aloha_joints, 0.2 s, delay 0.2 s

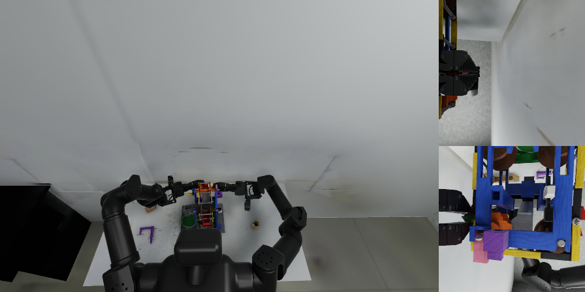R joints -57 -47 59 -64 51 -70 -27, 475 -66 238, 9 100 1, -3 0 100, 15. L joints -122 22 -167 -99 -175 15 -67, 502 10 234, 29 -96 -1, 0 -1 100, 4. Camera -91 -56 1232, 67 -3 -74, -2 -100 2
[-2.122, 0.385, -2.922, -1.735, -3.056, 0.259, -1.170, 0.03, -0.994, -0.823, 1.028, -1.126, 0.895, -1.225, -0.479, 0.14]

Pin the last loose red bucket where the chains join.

[-2.121, 0.384, -2.921, -1.735, -3.055, 0.260, -1.170, 0.00, -1.003, -0.821, 1.058, -1.151, 0.865, -1.195, -0.457, 0.00]
